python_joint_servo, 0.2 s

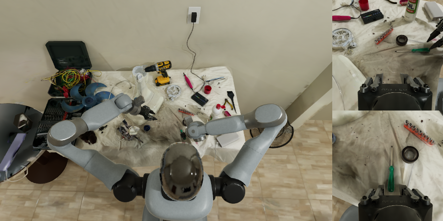R joints -123 -62 79 128 158 -10 47, 379 -55 56, 33 14 -93, 38 -92 -1, 34. L joints 112 35 -62 -106 -80 26 35, 474 137 131, 19 -54 -82, -94 -34 1, 42. Camera -160 33 1273, 51 3 -86, 2 -100 -2
right.servo_j([-2.153, -1.074, 1.379, 2.233, 2.751, -0.179, 0.816])
right.gripper.move(0.034)
left.servo_j([1.950, 0.617, -1.086, -1.843, -1.400, 0.454, 0.610])
left.gripper.move(0.042)

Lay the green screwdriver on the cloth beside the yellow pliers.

right.servo_j([-2.166, -1.080, 1.379, 2.225, 2.741, -0.175, 0.815])
